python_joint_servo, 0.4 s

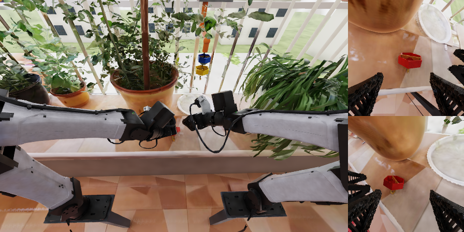R joints 23 78 38 0 -20 4, 318 -111 124, 53 60 -60, 57 -78 -27, 93. L joints -56 91 56 -19 -23 -59, 271 18 109, 61 -24 -75, 4 -94 34, 90. Camera -89 -15 568, 70 -2 -72, -2 -100 1
right.servo_j([0.407, 1.359, 0.672, -0.007, -0.356, 0.064])
right.gripper.move(0.093)
left.servo_j([-0.982, 1.582, 0.970, -0.331, -0.394, -1.021])
left.gripper.move(0.090)

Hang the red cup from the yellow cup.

right.servo_j([0.439, 1.472, 0.701, -0.053, -0.471, 0.134])
right.gripper.move(0.094)
left.servo_j([-1.004, 1.381, 0.871, -0.400, -0.384, -1.051])
